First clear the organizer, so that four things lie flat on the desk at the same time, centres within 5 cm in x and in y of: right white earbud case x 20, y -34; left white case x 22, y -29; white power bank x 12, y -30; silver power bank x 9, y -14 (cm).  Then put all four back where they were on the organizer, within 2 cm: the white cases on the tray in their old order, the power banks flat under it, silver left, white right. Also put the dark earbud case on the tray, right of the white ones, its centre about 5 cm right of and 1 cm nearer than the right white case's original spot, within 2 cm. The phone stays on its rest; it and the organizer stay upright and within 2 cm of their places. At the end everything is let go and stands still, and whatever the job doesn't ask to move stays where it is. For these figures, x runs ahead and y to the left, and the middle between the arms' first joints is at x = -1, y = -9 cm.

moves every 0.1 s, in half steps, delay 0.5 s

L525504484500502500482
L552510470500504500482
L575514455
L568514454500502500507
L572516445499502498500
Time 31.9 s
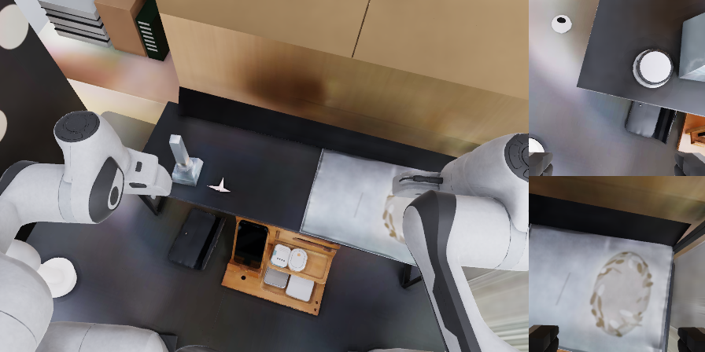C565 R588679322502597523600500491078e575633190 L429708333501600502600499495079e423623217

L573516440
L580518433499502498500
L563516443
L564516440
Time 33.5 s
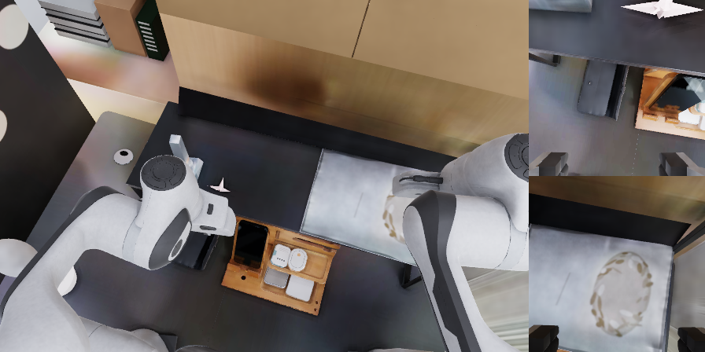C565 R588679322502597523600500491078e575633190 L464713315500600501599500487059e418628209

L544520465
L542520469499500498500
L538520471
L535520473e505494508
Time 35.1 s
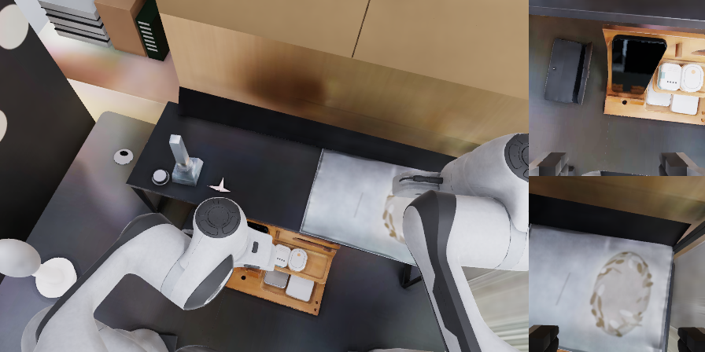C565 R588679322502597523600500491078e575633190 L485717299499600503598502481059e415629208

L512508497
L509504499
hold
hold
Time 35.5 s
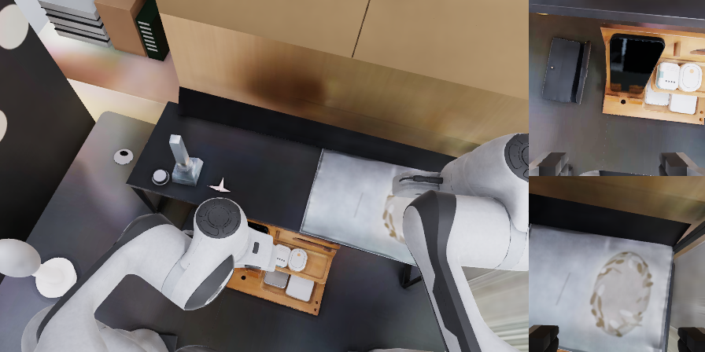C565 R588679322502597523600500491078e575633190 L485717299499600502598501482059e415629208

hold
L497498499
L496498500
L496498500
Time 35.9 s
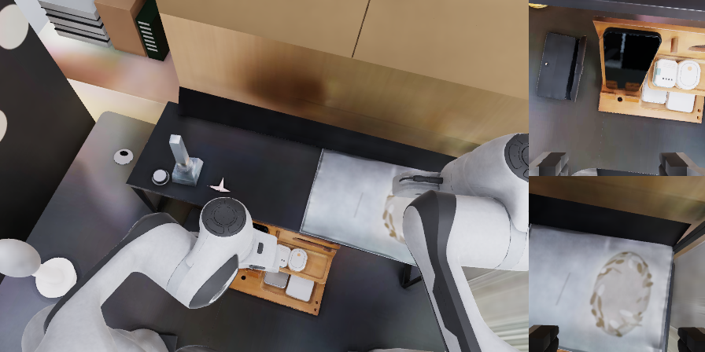C565 R588679322502597523600500491078e575633190 L488719298500600500598500482059e416627211

L496498500
L496498500
L496498500
L496498500
L497498499e494504494
L503498498501500497500e489500502
L511498495500502496500e482494516
L521500492497502492500e473486536
L530506488495504492500e465478557
L539514487492504491500e465468584
L545528488490506492500e472460610
L547542489488506496500e485454630
L552556488487504499500e504454644
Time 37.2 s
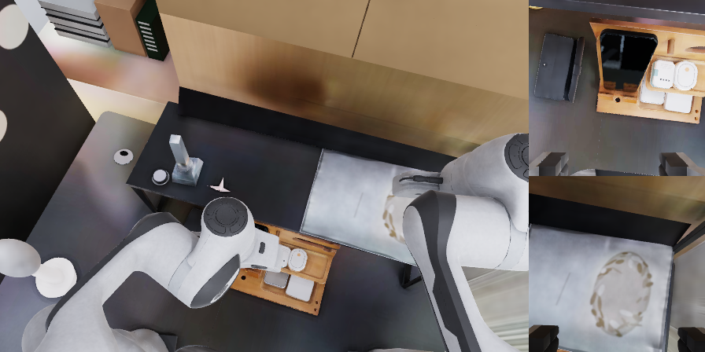C565 R588679322502597523600500491078e575633190 L489719299500600500598500482059e416626212

L555568486487504501500e524456653
L557580485488502503500e545462654
L557590485488502507500e568468649
L554598487493502511500e589476637
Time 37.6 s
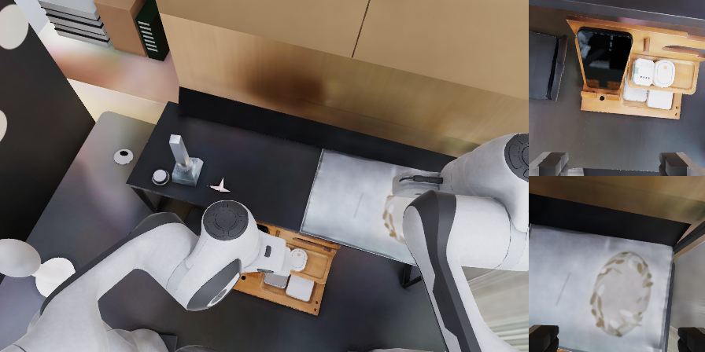C565 R588679322502597523600500491078e575633190 L495717296508600499598492481059e410624220

L551604491498502515500e609482623
L549608495503502517500e627490604
L545610500509500518500e640498582
L539610506516502518500e650504557
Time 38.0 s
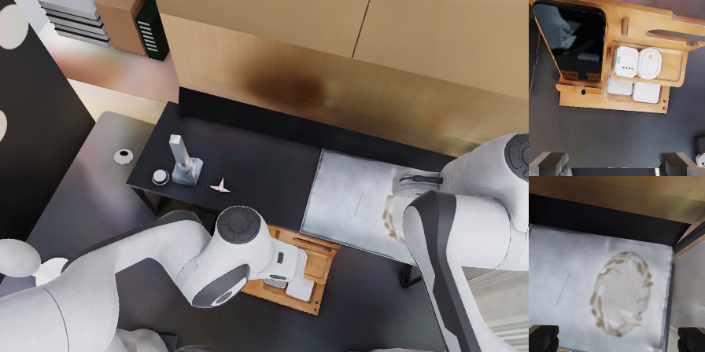C565 R588679322502597523600500491078e575633190 L503724292512599493597487481059e409619238

L535606514522502517500e654512530
L532598520529504515500e651516504
L530586528532506513500e645520482
L531574535535506511500e637524465
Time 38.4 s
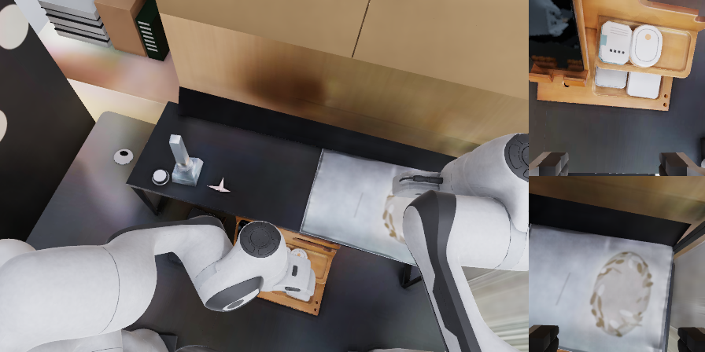C565 R588679322502597523600500491078e575633190 L508736288509599491598489481059e417617253

L532560536538508507500e624528450
L539542539540510503500e611528432
L546526542544512498500e600530415
L548510543544512495500e588530404
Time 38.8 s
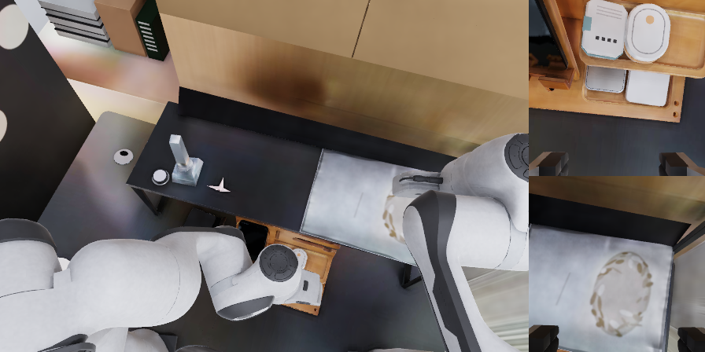C565 R588679322502597523600500491078e575633190 L514751286504600499598496481059e435617259

L547500541542512495500e574530404
L542492540537512495500e559528410
L535488537533510496500e545524422
L527486535528510496500e534522434
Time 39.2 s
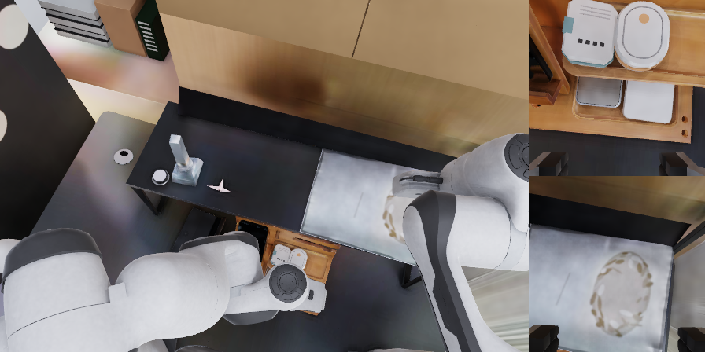C565 R588679322502597523600500491078e575633190 L517758288503599512598500479059e448620256

L519490530523508499500e526518448
L510494527518504503500e522514460
L504498526514504503500
L501498523514502503500
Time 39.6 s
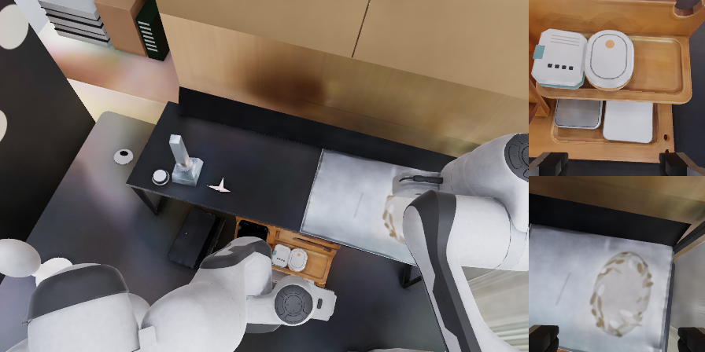C565 R588679322502597523600500491078e575633190 L523758290508597524597498475059e456622247

L499498524512502504500
L498500523512502504500
L500500519511502502500
L501502513508502502500
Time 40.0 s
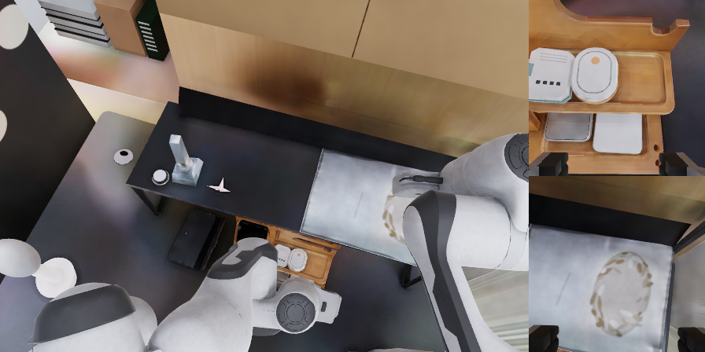C565 R588679322502597523600500491078e575633190 L527756291512594531596497472059e458623242

L502502506
hold
hold
hold
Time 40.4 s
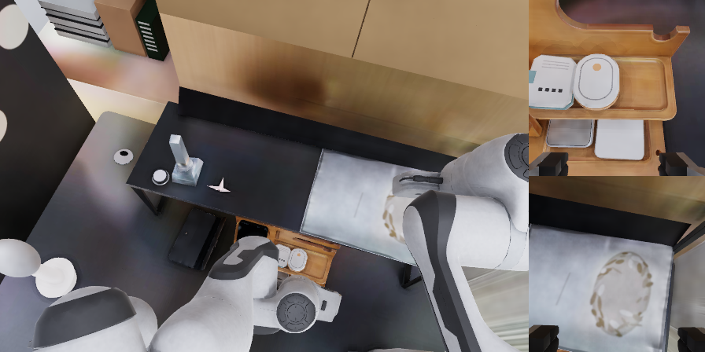C565 R588679322502597523600500491078e575633190 L527756293511594534596498472059e459624240

hold
hold
L512500519502500499500
L525502539508500497500
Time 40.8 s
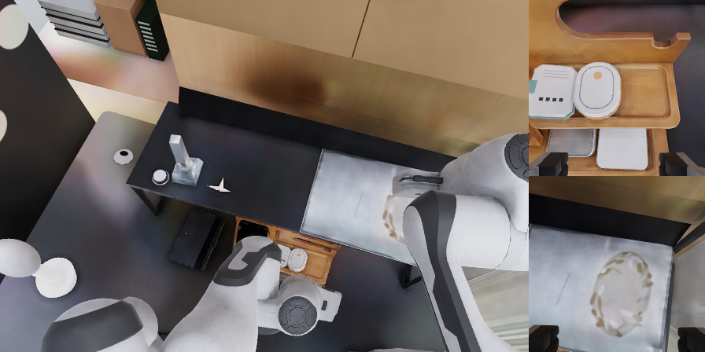C565 R588679322502597523600500491078e575633190 L527756294511592537596500471059e461625238

L537506559511500495500
L543510568517500497500
L533512555514502500500
L530516547514502500500
L527516539513504501500
L525514536512502500500
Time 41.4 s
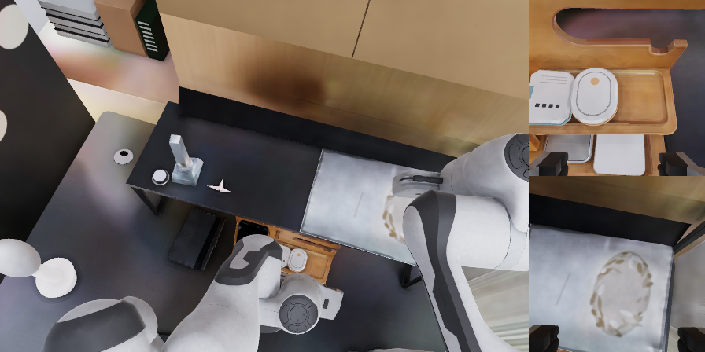C565 R588679322502597523600500491078e575633190 L529756296512592538596499472059e462626238

L522514535509500499500
L517512527506500498500
L513516520
L510520512
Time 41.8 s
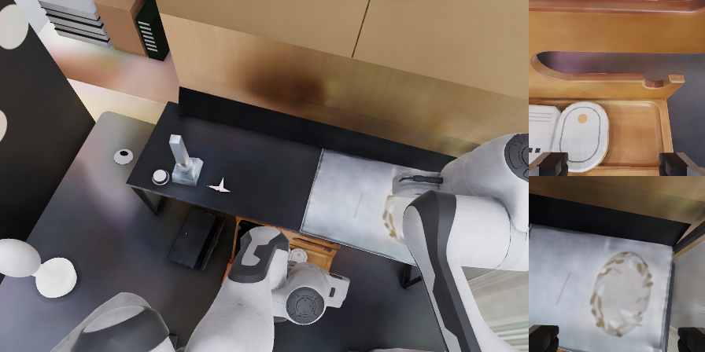C565 R588679322502597523600500491078e575633190 L533756304514589544596499471059e469630236

L508520509
L507520507
L506518506
L505516504
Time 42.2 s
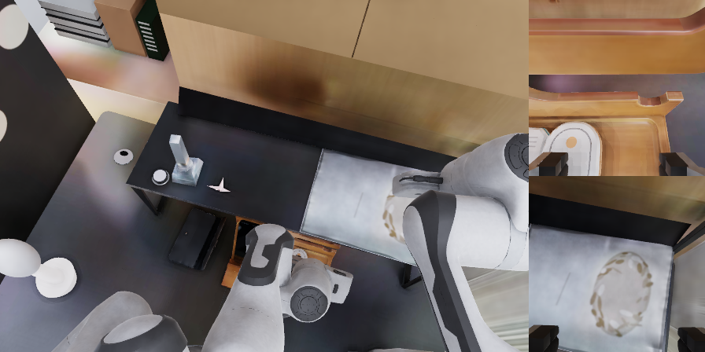C565 R588679322502597523600500491078e575633190 L536757308515587548595500470059e473633235

L506516501
L507514503
L505510504
L506508506
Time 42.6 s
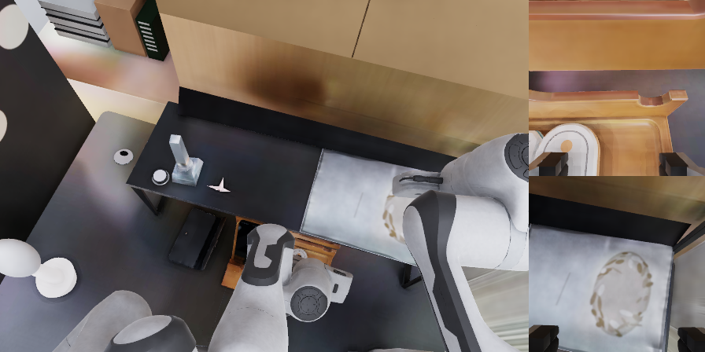C565 R588679322502597523600500491078e575633190 L536759308515586548595501470059e475635235

L505506508
L507506507
L507506507
L506506506
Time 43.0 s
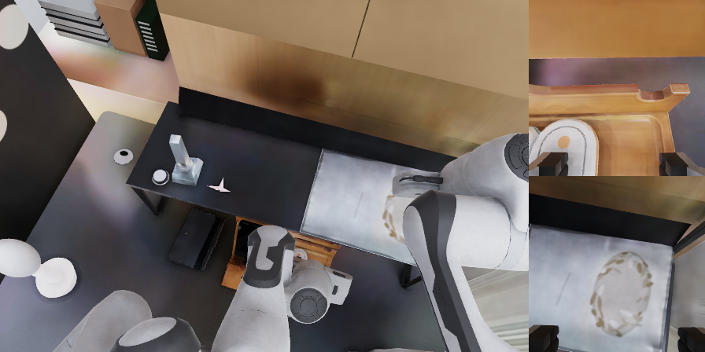C565 R588679322502597523600500491078e575633190 L536760308515586548595501469059e476636234

L503504505
L501504502
L500504500
L500504500
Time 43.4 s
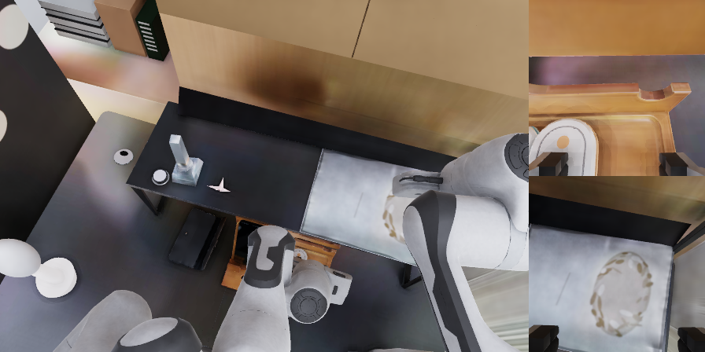C565 R588679322502597523600500491078e575633190 L536761308515586548595500470059e476636234

L499504498
L499504498
L499504498
L499504498
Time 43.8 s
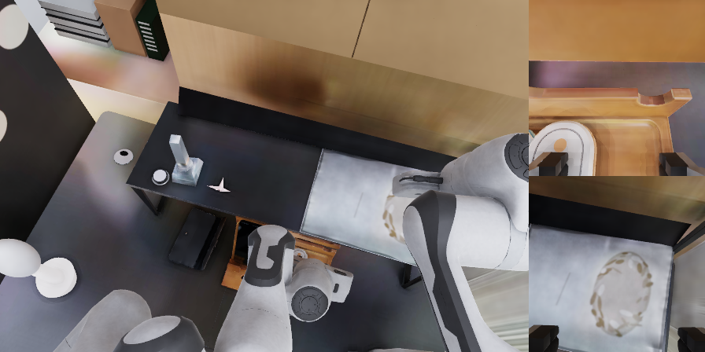C565 R588679322502597523600500491078e575633190 L537761309515586548596499471059e477636235

L499504498
hold
hold
L499504491
L499504484
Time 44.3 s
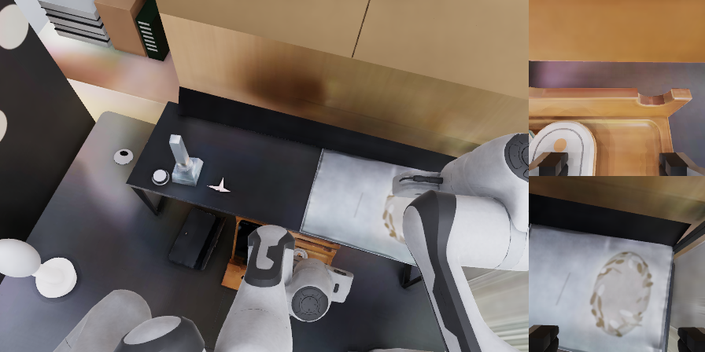C565 R588679322502597523600500491078e575633190 L537761309515586548596499471059e477636235

L512504481
L524504478
L533504474
L539504475
L538506478
L539506480
L530506483
L520506487
L511506491
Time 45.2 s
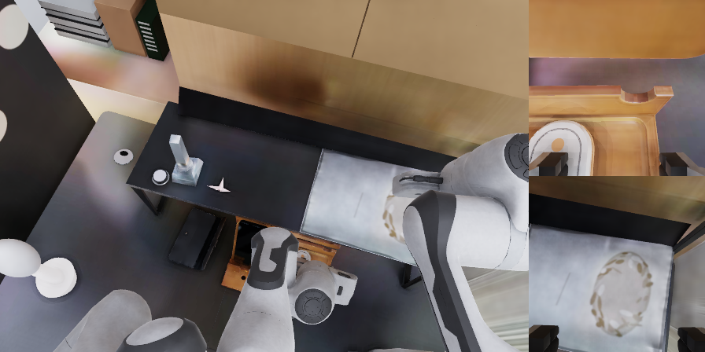C565 R588679322502597523600500491078e575633190 L540761307516586548595498470059e477637234

L507506493
L505492492
L503480493
L500470493
